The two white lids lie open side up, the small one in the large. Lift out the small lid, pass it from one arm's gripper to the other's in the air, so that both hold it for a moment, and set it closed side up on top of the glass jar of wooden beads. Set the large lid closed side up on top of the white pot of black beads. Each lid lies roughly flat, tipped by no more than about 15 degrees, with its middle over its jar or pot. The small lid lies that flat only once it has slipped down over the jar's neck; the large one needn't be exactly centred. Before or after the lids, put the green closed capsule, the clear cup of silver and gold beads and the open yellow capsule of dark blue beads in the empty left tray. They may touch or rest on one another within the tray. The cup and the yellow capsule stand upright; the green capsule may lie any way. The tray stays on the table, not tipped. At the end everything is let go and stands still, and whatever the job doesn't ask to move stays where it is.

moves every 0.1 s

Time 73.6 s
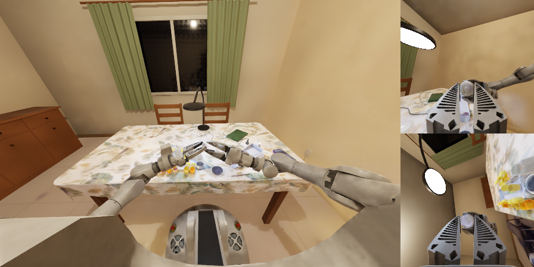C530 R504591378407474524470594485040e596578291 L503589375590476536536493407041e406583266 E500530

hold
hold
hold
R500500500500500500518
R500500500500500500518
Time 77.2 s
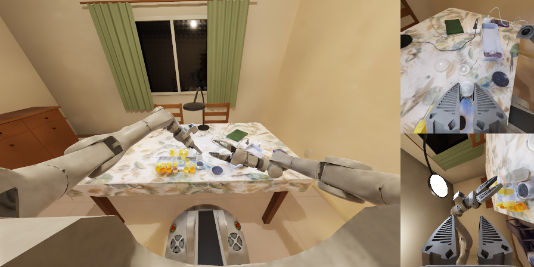C530 R513594380407473524469594485076e593575297 L496628409548583527551498414041e416543314 E500530

L500506503
L501506503
L502507503
L501506502
L500504501
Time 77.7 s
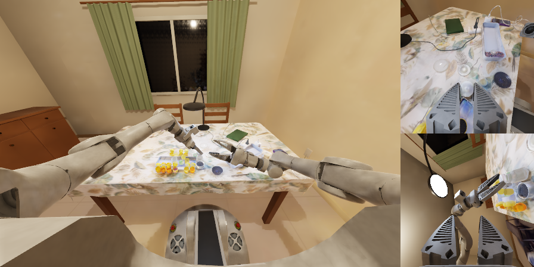C530 R513594380407473524469594485076e593575297 L497630410548583527551499414041e418544315 E500530

L499503501
L499502501
L498502501
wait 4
L500502500
L500503501500500501500
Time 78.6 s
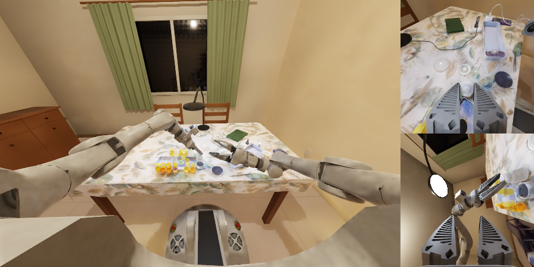C530 R513594380407473524469594485076e593575297 L496631410548583527551499414041e418544315 E500530

L500505500
L502504501
L501505501
L501507500
L501504499
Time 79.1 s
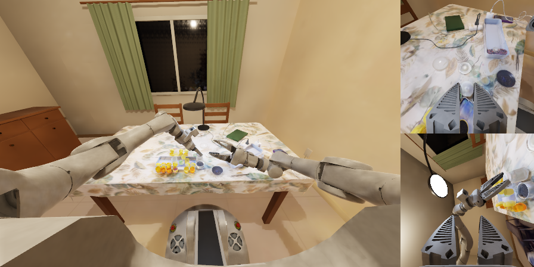C530 R513594380407473524469594485076e593575297 L496634410547584527551499414041e419545315 E500530

hold
hold
hold
hold
L501500500500500500514
L500500500500500500512
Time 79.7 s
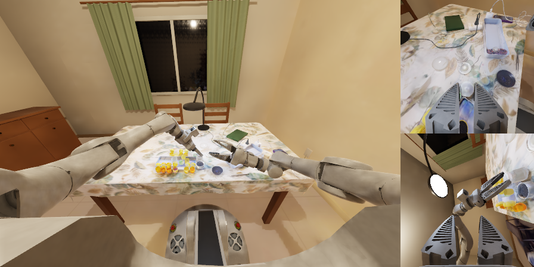C530 R513594380407473524469594485076e593575297 L496634410547584527551499414048e419545315 E500530

L500500500500500500507
hold
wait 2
L503487502500499500500
L507474505500497500500
L518475514500492500509
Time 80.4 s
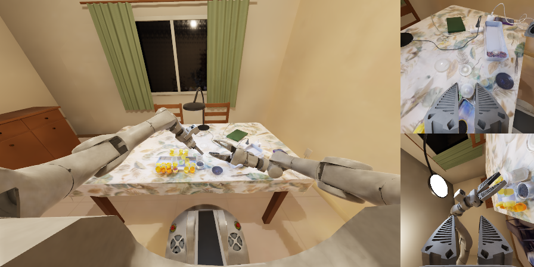C530 R513594380407473524469594485076e593575297 L497629412546584529554500416052e421544316 E500530

L528485519500488500509
L533492517500488499505
L530502513499489499509
L525511509499491499508
L521513505499492499505
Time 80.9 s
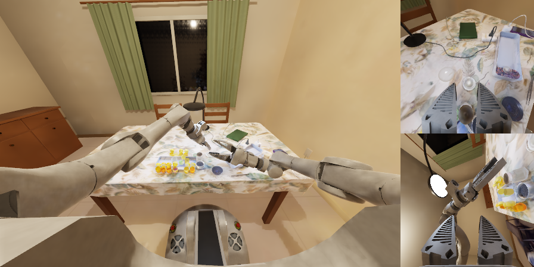C530 R513594380407473524469594485076e593575297 L509628422539583539570500429065e435545320 E500530

L516511505499493500500
L512509502499495500500
L509508501499497500505
L505508501499497500505e508498501
L505506503500497500500
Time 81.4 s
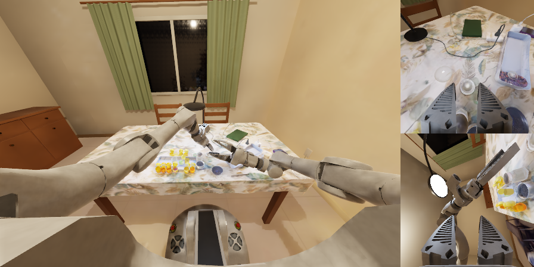C530 R513594380407473524469594485076e593575297 L513633423535584541576500435069e442547321 E500530

L506503504
L507502503500498499500
L505502504500497499500
L506502503
L505501501
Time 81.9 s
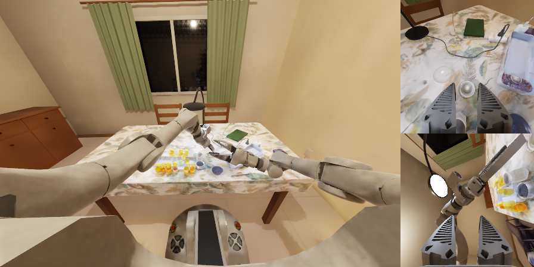C530 R513594380407473524469594485076e593575297 L514635424534584542578499438069e445547321 E500530

L503499501
L501498501
L501498501
L501498501
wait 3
L500508501
L500515501
L500519499
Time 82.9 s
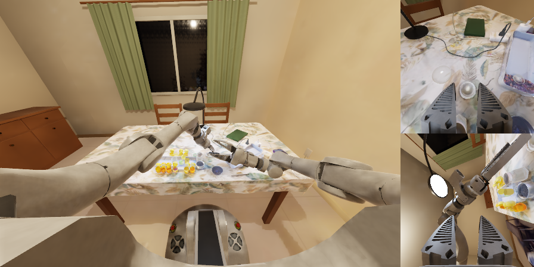C530 R513594380407473524469594485076e593575297 L515638425535584542578499438069e446547321 E500530

L501512498
L502510498
L502511498
L501511497
L501510497
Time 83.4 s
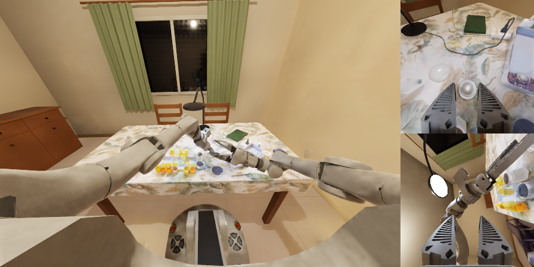C530 R513594380407473524469594485076e593575297 L515643425535584543578499438069e447548321 E500530

L501509498
L501509498
L501508498
L501507498
L501504498
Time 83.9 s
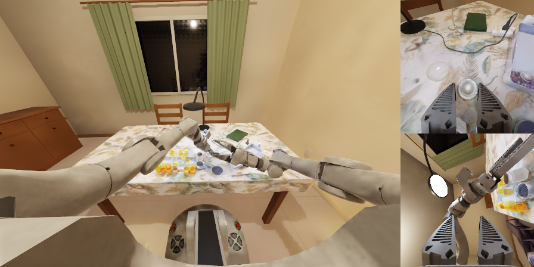C530 R513594380407473524469594485076e593575297 L515645425535584542578499438069e448548321 E500530

L501503498
L501502498
L501502498
L501502498
L501502498
L501501498
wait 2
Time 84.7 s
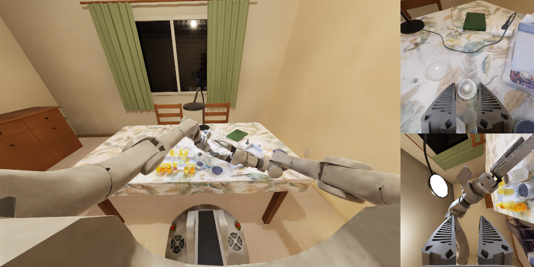C530 R513594380407473524469594485076e593575297 L515646425535584542578499437069e448548320 E500530

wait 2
L499500500500499500495
L499500500500499500495
L499500500500499500492
L500500500500500500492
L500500501500500500492
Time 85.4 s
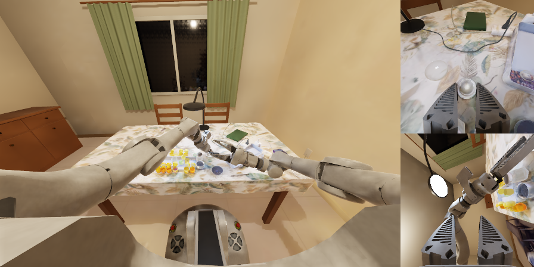C530 R513594380407473524469594485076e593575297 L515646425534584542578499438056e448549320 E500530

L500500501500500500492
L500499501501500500492
L501499500501500500492
L500501500500500500495
L499500500500500500506
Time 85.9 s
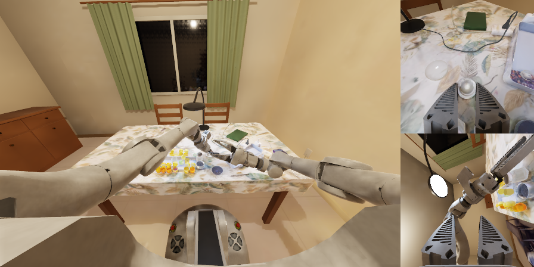C530 R513594380407473524469594485076e593575297 L515646425534584543578499438055e448549320 E500530

L501487500
L500476500
L499474500
L499474502
L499484502
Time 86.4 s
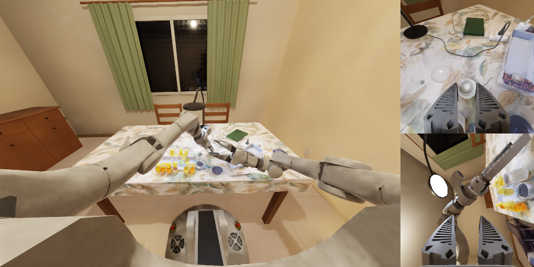C530 R513594380407473524469594485076e593575297 L515637424534584542578500438055e445548320 E500530

L500493502
L500497501
L500497501
L500497501
L501497501
hold
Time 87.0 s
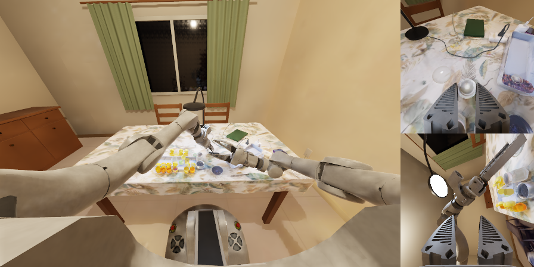C530 R513594380407473524469594485076e593575297 L515636425534584543578500438055e444549320 E500530

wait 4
L500491499502501497500
L500482498504502493500
L495480492506504489500
L493478487507505487500
L488481481508506487500
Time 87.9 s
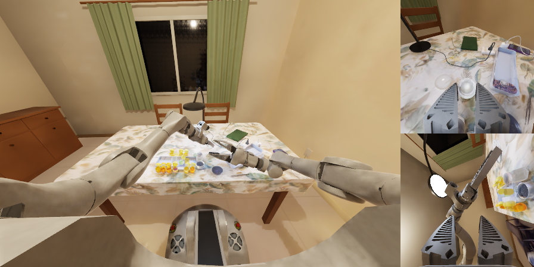C530 R513594380407473524469594485076e593575297 L515622422551571549574494433055e429558312 E500530

L486485475509506486500
L482490471508506486500
L481493468508506487500
L487499478505503493500
L489500477504503492500
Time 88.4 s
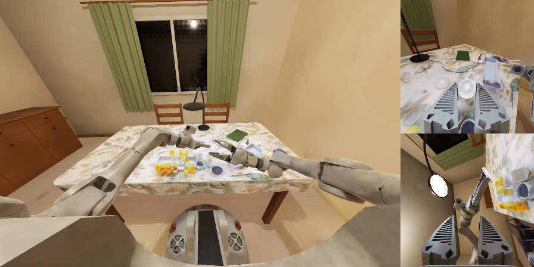C530 R513594380407473524469594485076e593575297 L509614411568551553566489426055e411571293 E500530

L488490473507505488500
L489498479505504492500
L490500477504504492500
L488488473507505488500
L490496479505504492500
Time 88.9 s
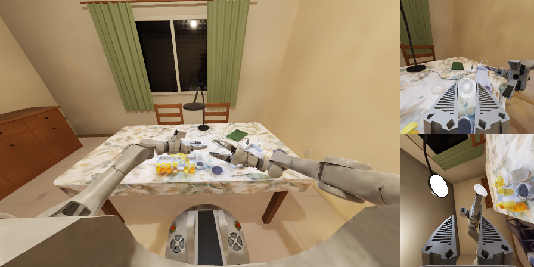C530 R513594380407473524469594485076e593575297 L503608401579532552558488420055e403575277 E500530

L491498476504504492500
L487489473507505488500
L490497479505503492500
L492497479505504491500
L491486473507506487500
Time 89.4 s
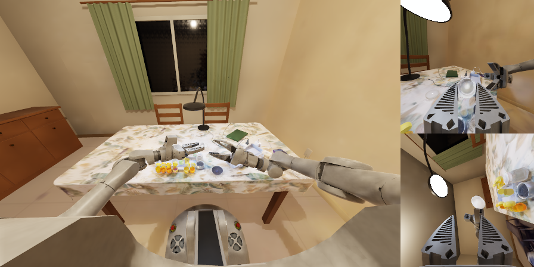C530 R513594380407473524469594485076e593575297 L498601390587511548550488414055e401578267 E500530

L495484471508505486500
L501484471508505486500
L508482473509506485500
L513480476509506485500
L514484482507504488500
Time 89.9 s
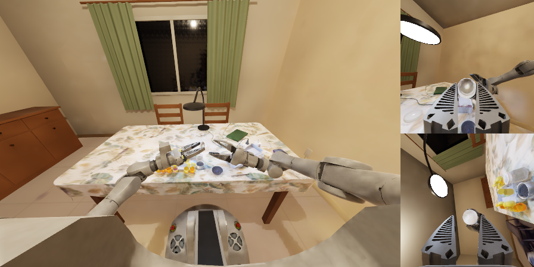C530 R513594380407473524469594485076e593575297 L501591378590483539538491408055e406584263 E500530

L511488487505503492500
L507493493502502496500e503501503
L503497497
hold
hold
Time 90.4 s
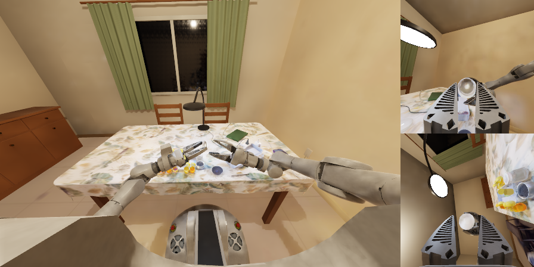C530 R513594380407473524469594485076e593575297 L503589375590477537536491407055e408585264 E500530

hold
hold
hold
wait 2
R492496497
R486494495
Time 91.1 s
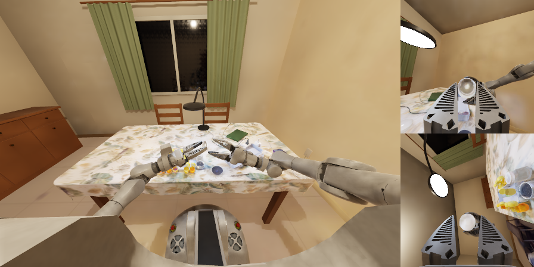C530 R511592380407473524469594486076e594575296 L503589375590477537536492407055e408585264 E500530

R487497493
R492499495
R493498496
R493498497
R493498497
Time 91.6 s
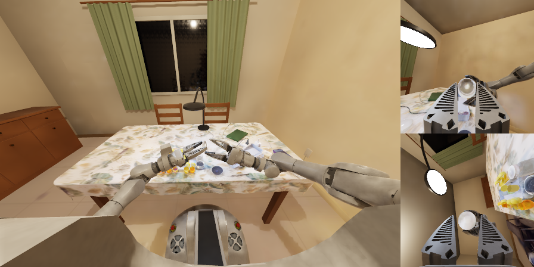C530 R506591378407474524470594485076e597576292 L503589375590477537536492407055e408585264 E500530

R494498497
R494498497
R494498497e506497498
R495498498e506496499
R498498500500500500495
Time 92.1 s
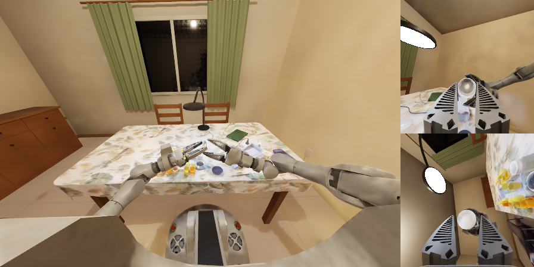C530 R504590377407473524469594485075e599576291 L503589375590477537536492407055e408585264 E500530

R499499501500500500495
R499500499500499500492
R499500499500499500492
R499501498500499500492
R499501499500500499492
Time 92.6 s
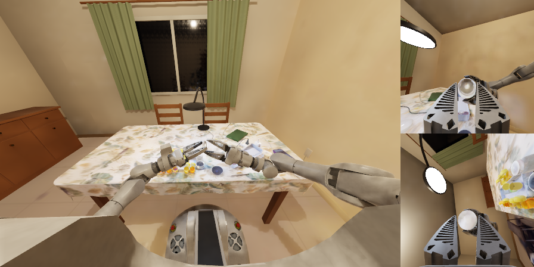C530 R504590377407473524469594485061e599576291 L503589375590477537536492407055e408585264 E500530

R500501499500500500492
R501500500500500500492
R500500501500500500492
R500500500500500500492
R500500500500500500495
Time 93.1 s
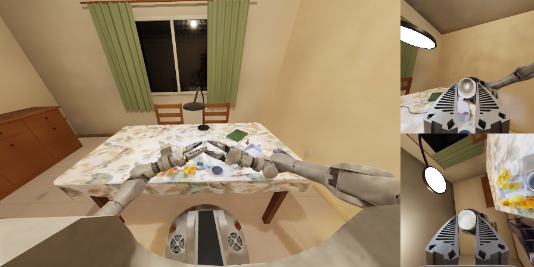C530 R504590376407473524469594485054e599576291 L503589375590477537536492407055e408585264 E500530

R500499500500500500495
R500499500500500500506
hold
hold
hold
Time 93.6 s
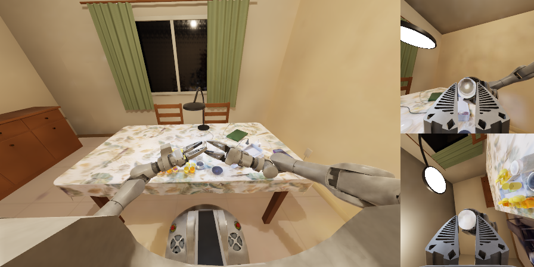C530 R504590376407474524470594485054e599576291 L503589375590477537536492407055e408585264 E500530

L500500500500500500520
L500500500500500500520
L500500500500500500512
hold
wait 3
R503501501503499497500 L489496496
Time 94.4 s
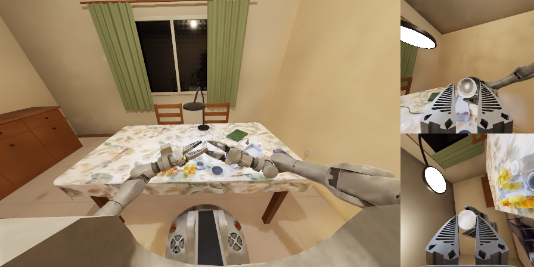C530 R504590376406474523470594486054e599575292 L502588375590477537536492407072e408585263 E500530

R505503502505498493500 L478492492
R508503504508497490500 L470490489
R508505503509497489500 L469491488
R506502504507497492500 L475493489
R503506503508497491500 L475494489e481485491
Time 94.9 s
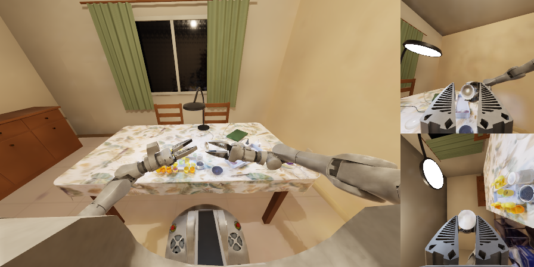C530 R506592377402486516485599497054e600571296 L489583371590476537536492407072e401581258 E500530

R500509504509497489500 L471491488e479481490
R500507504508497491500 L474493490
R500509503509496490500 L478494491
R500511505511496487500 L479493491
R499511506512496486500 L488496494
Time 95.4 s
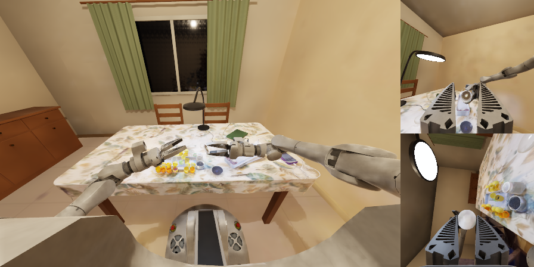C530 R506597379400503509504599513054e601566301 L477579366590477537536492407072e394575254 E500530

R500512505512495486500 L497500497e492490501
R500512505512495486500 Le493490504
R500511506512496486500
R500513505512496486500 L499498502
R501514504513495485500 L499498501
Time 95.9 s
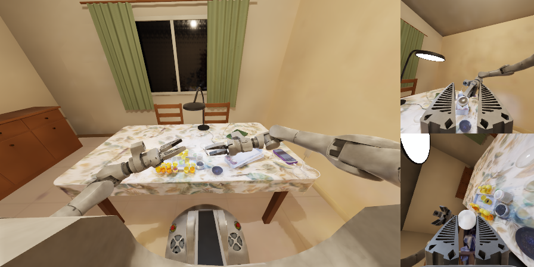C530 R506604381403526504525591534054e602560304 L477579366590477536535492407072e392572254 E500530

R500513505513495485500
R500512505512495486500 Le495493504
R501512505512495486500 Le494491505
R501512505512495486500
R501512505512495486500
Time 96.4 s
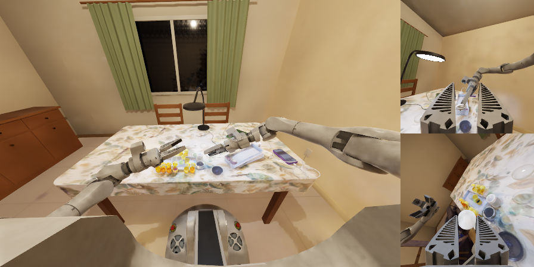C530 R505611383412548504542573555054e604556305 L477579366590477537536492407072e391570255 E500530

R500513505512495486500
R500512505512495486500
R500512505512495486500
R501512505512495486500 Le496493505
R501513505512495486500 Le496492505
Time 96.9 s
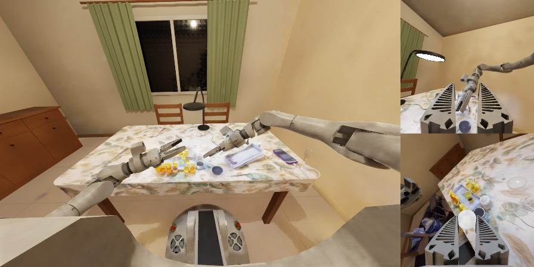C530 R505617385426566510551547572054e605553306 L477579366590477537536491407072e390569256 E500530

R501513504512495486500
R501513503512495485500
R501513503511495486500
R500511503510495487500
R500508502507497491500
